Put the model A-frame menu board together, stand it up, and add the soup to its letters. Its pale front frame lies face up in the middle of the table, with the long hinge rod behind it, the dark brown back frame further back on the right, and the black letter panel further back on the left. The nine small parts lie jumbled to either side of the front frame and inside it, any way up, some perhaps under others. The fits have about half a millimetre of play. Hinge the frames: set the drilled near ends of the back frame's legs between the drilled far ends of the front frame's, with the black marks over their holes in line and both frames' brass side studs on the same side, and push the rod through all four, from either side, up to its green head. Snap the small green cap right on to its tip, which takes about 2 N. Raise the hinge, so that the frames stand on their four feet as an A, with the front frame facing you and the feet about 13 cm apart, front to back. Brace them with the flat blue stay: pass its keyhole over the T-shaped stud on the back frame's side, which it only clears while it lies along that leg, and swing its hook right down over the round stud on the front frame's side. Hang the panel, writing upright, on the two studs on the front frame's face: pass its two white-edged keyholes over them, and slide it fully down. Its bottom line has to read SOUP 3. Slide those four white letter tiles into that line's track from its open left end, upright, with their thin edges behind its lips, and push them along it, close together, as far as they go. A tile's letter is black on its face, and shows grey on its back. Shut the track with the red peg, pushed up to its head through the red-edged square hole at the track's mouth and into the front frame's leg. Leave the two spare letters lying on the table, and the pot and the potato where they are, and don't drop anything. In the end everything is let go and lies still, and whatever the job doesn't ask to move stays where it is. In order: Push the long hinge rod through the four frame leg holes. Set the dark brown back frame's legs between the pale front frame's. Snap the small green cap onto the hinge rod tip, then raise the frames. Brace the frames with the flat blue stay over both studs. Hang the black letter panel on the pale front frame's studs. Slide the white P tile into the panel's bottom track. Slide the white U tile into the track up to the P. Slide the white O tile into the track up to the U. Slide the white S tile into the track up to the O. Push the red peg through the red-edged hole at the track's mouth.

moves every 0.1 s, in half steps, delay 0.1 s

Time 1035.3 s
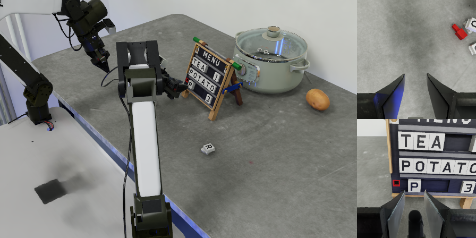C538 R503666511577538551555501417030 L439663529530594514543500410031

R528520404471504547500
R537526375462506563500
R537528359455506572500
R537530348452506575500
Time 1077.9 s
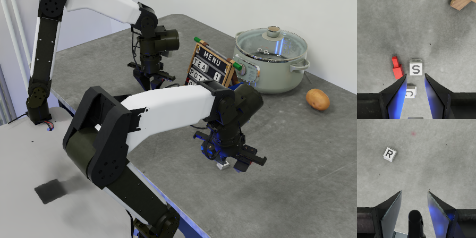C538 R529662415519594528582501442037 L477676510500600499582499443025

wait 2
L501514498
L501524498
L501526498
L501524498
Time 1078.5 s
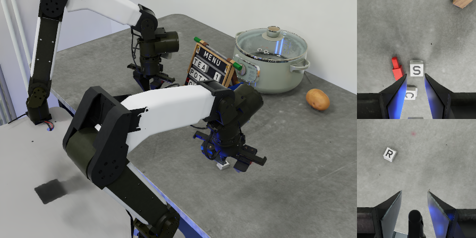C538 R529662415519594528582501442037 L476678510500600499582500443025

L501522498
L501522498
L501520498
L501520498
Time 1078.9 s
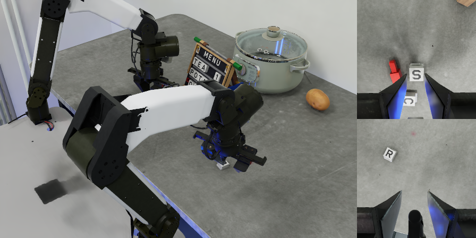C538 R529662415519594528582501442037 L476681510500600499582499443025

L499520497
L499514497
L499510497
L499506497500500500484
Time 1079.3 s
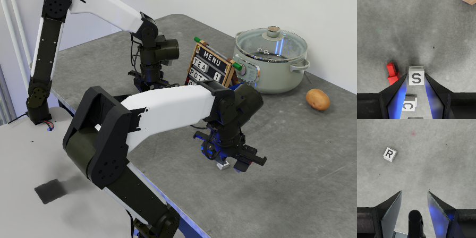C538 R529662415519594528582501442037 L476683510500600499582499443025

L499506497500500500484
L498506499499500502489
L498506499499500502489
L499504497500500500489
L498504499
L498504499
L501504498
L500504500
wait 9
L500482500
L500460500
L506450502504504493490
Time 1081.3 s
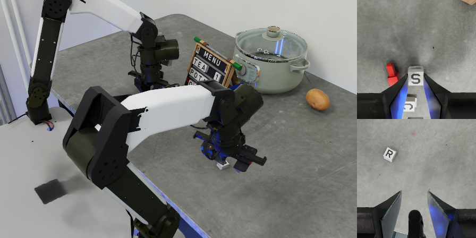C538 R529662415519594528582501442037 L476683510500600499582499443021

L511450505509508486490
L524458516525518468490
L534464525539526454490
L549464530552532441490
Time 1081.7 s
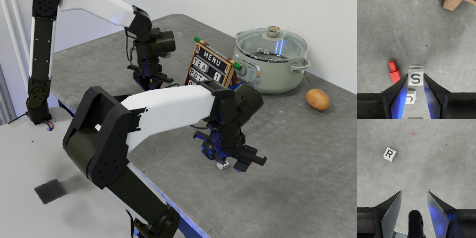C538 R529662415519594528582501442037 L478677511511599506577495437021

L560462535558534434490
L564460537564532436490
L566452537566528435490
L567448535570526436490
